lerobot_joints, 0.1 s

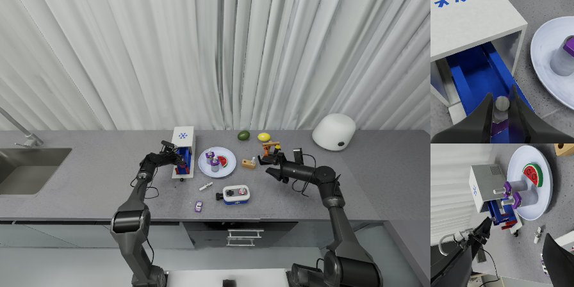R joints -12 78 -71 64 62 13, 356 -184 236, 58 70 -43, -30 -31 -90, 60. L joints 4 106 -90 -43 40 55, 508 228 116, 66 -36 -66, -48 -88 0, 13. Camera -64 31 822, 69 0 -73, -2 -100 -2
{"right_j1.pos": -11.6, "right_j2.pos": 77.9, "right_j3.pos": -70.7, "right_j4.pos": 64.2, "right_j5.pos": 62.5, "right_j6.pos": 12.8, "right_grip.pos": 61, "left_j1.pos": 4.0, "left_j2.pos": 105.8, "left_j3.pos": -89.6, "left_j4.pos": -42.9, "left_j5.pos": 40.2, "left_j6.pos": 54.5, "left_grip.pos": 13}

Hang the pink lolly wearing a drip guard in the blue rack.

{"right_j1.pos": -11.6, "right_j2.pos": 77.9, "right_j3.pos": -70.7, "right_j4.pos": 64.2, "right_j5.pos": 62.5, "right_j6.pos": 12.8, "right_grip.pos": 61, "left_j1.pos": 4.0, "left_j2.pos": 107.3, "left_j3.pos": -92.0, "left_j4.pos": -42.2, "left_j5.pos": 41.3, "left_j6.pos": 53.9, "left_grip.pos": 0}
